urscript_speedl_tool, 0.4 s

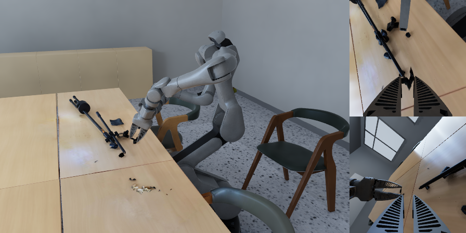R -204 692 1741, -36 26 -90, -45 80 41, 22. L -218 706 1591, -39 87 31, 89 44 -11, 31. Base. Camera 831, 0 34 94, 100 0 0

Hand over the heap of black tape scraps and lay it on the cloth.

speedl(in_tool([0.010, 0.003, 0.006, -0.02, 0.01, -0.01]), a=5) # right
rq_move(208) # right
speedl(in_tool([0.172, -0.070, 0.043, 0.23, 0.19, 0.23]), a=5) # left
rq_move(197) # left
set_base([0.000, 0.000, 0.000])
